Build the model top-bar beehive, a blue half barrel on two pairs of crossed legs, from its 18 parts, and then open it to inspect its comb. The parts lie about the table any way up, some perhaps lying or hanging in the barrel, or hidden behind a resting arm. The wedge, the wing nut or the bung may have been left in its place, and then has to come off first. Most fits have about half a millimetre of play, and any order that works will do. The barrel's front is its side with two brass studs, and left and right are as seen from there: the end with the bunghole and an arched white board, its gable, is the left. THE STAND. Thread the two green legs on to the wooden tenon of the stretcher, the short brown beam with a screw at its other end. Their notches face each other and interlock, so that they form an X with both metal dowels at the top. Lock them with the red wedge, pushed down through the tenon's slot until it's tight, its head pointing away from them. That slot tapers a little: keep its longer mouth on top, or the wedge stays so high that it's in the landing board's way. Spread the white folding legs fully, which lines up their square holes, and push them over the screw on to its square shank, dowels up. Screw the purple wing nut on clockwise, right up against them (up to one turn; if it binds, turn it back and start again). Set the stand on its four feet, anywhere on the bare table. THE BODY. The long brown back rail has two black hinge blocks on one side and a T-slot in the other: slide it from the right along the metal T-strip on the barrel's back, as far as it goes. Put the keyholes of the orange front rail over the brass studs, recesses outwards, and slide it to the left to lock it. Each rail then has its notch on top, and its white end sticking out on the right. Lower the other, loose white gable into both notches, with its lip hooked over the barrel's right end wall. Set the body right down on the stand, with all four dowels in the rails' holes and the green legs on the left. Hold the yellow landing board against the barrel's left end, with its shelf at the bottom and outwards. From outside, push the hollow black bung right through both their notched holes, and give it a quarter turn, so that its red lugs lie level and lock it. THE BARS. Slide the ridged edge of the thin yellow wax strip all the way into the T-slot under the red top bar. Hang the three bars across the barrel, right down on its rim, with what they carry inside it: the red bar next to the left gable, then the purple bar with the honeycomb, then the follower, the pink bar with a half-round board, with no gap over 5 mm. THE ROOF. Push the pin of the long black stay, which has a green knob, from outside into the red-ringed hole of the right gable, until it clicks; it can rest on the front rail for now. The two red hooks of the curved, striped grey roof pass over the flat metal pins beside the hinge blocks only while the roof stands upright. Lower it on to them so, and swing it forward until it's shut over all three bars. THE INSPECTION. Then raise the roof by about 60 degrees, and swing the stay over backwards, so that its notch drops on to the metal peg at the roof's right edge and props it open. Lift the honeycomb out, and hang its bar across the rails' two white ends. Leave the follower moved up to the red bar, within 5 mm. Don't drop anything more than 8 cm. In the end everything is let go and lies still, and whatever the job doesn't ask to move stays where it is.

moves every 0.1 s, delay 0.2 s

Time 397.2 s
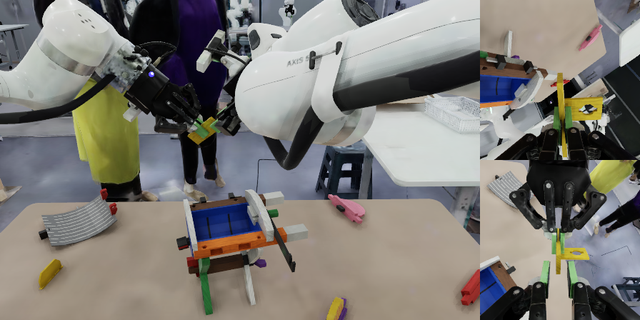C526 R488561417445559559541457581025e587510285 L483569424572570499543457580006e402515310

R497502503
R495504505
R496504505
R498501503
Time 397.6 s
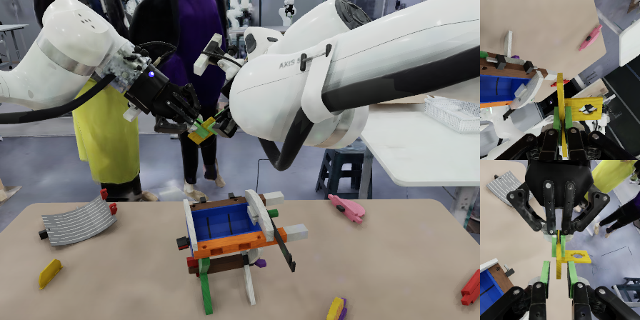C526 R487562418445559559541457581025e585510287 L483569424572570499543457580006e402515310

hold
R500500499500500501476
R500500499499500501476
R500500499500500500478
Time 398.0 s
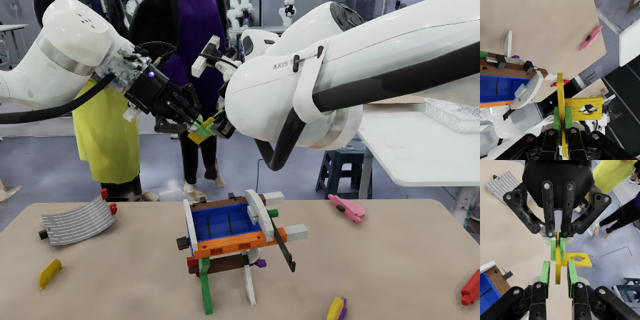C526 R486562419445559559541458581023e584510287 L483569424572570499543457580006e402515310

R500500500500500500488
R500500500500500500494
R500500500500500500494
R500500500500500500494
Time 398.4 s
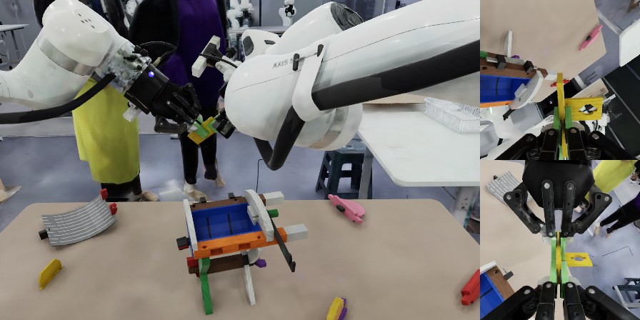C526 R486563419445559559541458581006e584510287 L483569424572570498543457580006e402515310

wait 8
L500500500500500500514
L500500500500500500510
L500500500500500500509
hold
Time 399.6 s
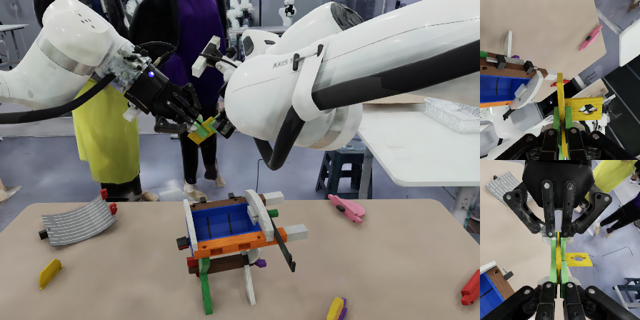C526 R486563419445559559541458581006e584510287 L483569424572570498543457580015e402515310

hold
hold
hold
hold
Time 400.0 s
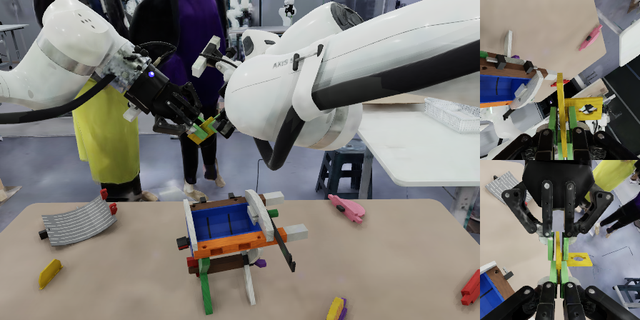C526 R486563419445559559541458581006e584510287 L483569424572570498543457580015e402515309

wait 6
L493494500
L486487500
L481483499
L482483498
L492492499
L498498499
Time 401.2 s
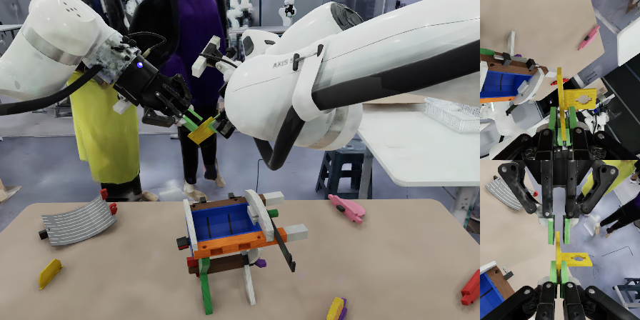C526 R486563419445559559541458581006e584510287 L476563424572569499543457580015e401515309

hold
hold
hold
hold
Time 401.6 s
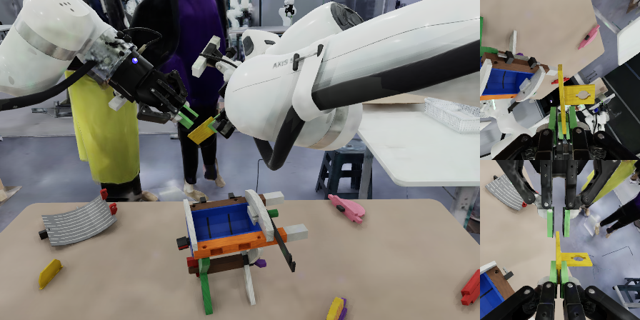C526 R486563419445559559541458581006e584510287 L476563424572570498543458580015e400514306

L493500487497496496500
L486500473493493492500
L485500472495494492500
L487506475495494493508
L489513478493492492508
L487515478495493492506
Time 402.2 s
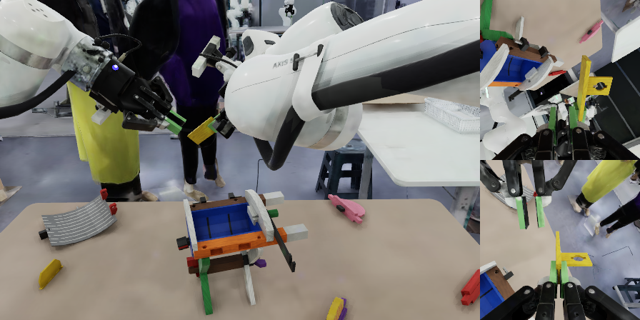C526 R486563419445559559541458581006e584510287 L471563414578562499531462587017e397510296

L488514477496494492500
L490517477494493492500
L489519480494493493500
L489518480495493492508
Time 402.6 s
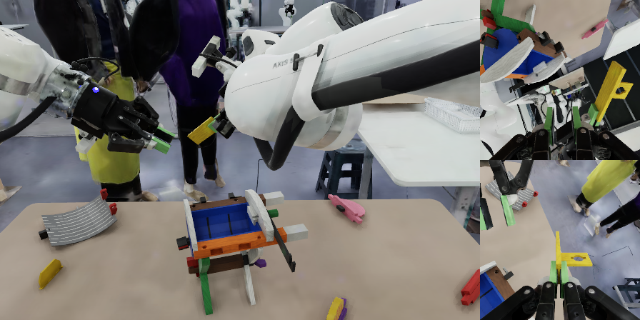C526 R486563419445559559541458581007e584510287 L466571405585553502517468593023e396509288

L491519480494493491508
L491522482495494492505
L493522483495493493500
L495522483494492492500
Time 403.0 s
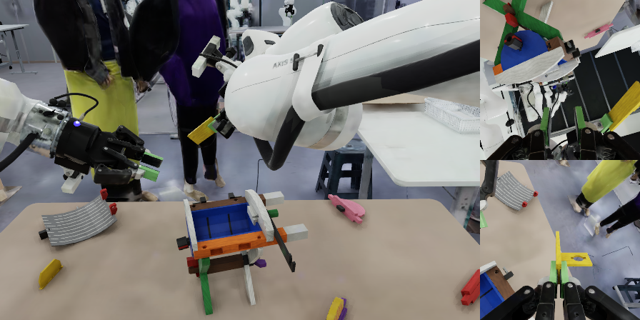C526 R486563419445559559541458581007e584510287 L461580397590543507505475597031e394508281

L495525482495493493500
L497525484495494493500
L499525487494493492500
L499526487495493492500
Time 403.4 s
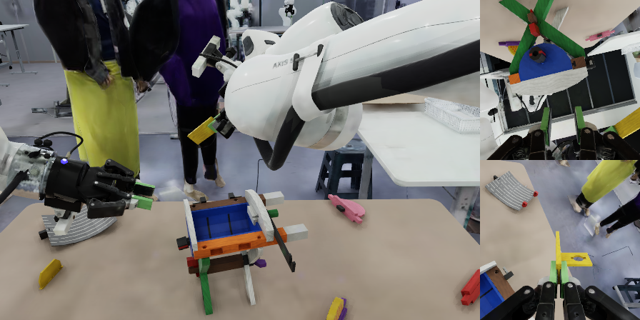C526 R486563419445559559541458581007e584510287 L459589390593535512493485599031e394508279

L501525490495493493500
L503522493495494493500
L504521494496495494500
L503517495497496495500
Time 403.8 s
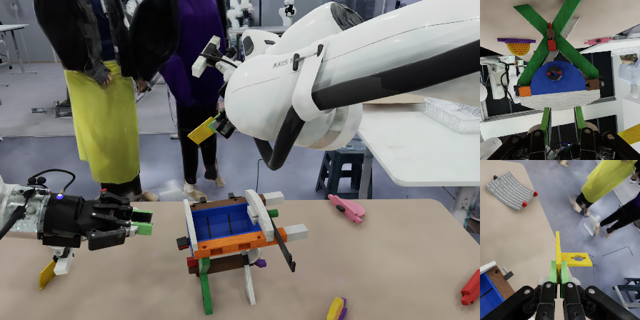C526 R486563419445559559541458581007e584510287 L459601385594527519482495598031e394508280

L502507498499498497500
L505505500500499498500
L507504502499499498500
L508506501
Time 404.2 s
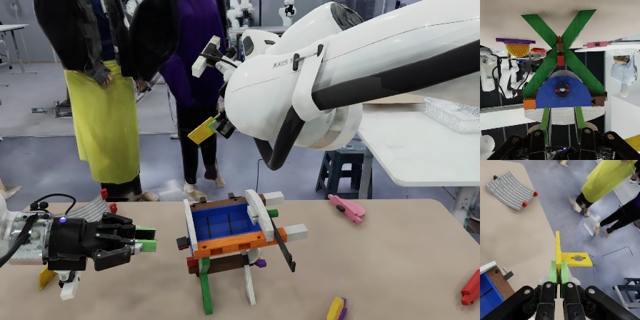C526 R486563419445559559541458581007e584510287 L460606384595523522478499598031e394508284

L507505501500498499500
L505504502
L507505501500499499500
L506504501499499498500
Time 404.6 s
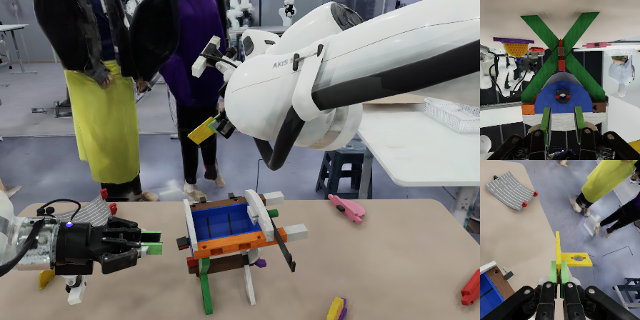C526 R486563419445559559541458581007e584510287 L463608384595522523476501597031e395508286

L505503502
L503501501
hold
hold
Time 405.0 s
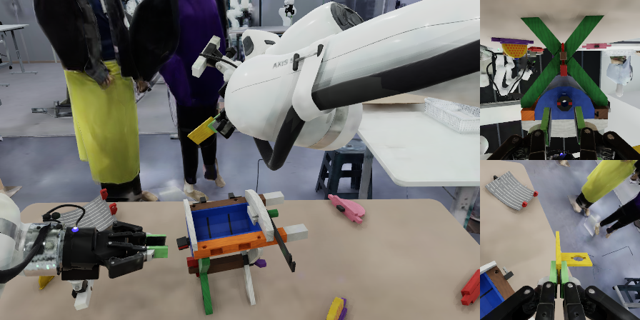C526 R486563419445559559541458581007e584510287 L465609384595521523476502597031e395509289

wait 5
L504501502504503495500
L508503505507505491500
L505505506504503493500
L504503505502501497500
L507496501502501498500
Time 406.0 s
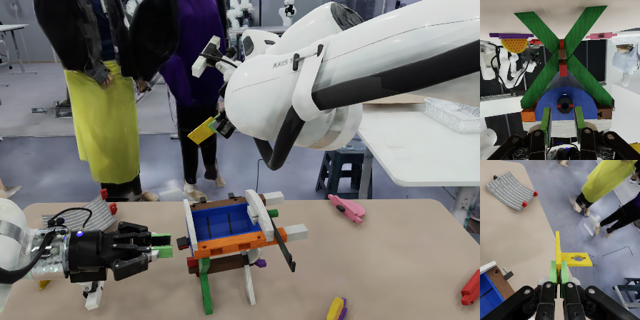C526 R486563419445559559541458581007e584510287 L467612386597511520480498598031e396510296

L508499501
L504502502501501499500
L504500502
L505500500
